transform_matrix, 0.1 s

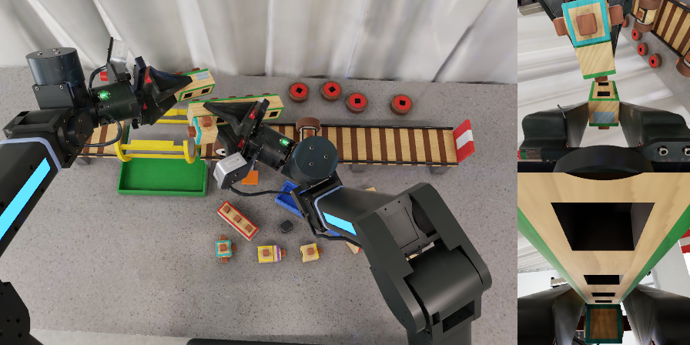R 446 85 295, 47 87 15, -21 27 -94, 31. L 492 128 301, 46 -82 -34, -4 36 -93, 31. Camera 150 3 845, 33 1 -94, -1 -100 -1
right matrix: 0.858 -0.207 0.469 0.446 -0.410 0.275 0.870 0.085 -0.309 -0.939 0.151 0.295; gripper: 0.031
left matrix: -0.889 -0.042 0.456 0.492 -0.439 0.361 -0.823 0.128 -0.130 -0.932 -0.339 0.301; gripper: 0.031

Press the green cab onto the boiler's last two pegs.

right matrix: 0.859 -0.206 0.470 0.446 -0.410 0.274 0.870 0.085 -0.307 -0.940 0.151 0.295; gripper: 0.000
left matrix: -0.890 -0.036 0.454 0.492 -0.436 0.359 -0.826 0.128 -0.133 -0.933 -0.335 0.302; gripper: 0.000
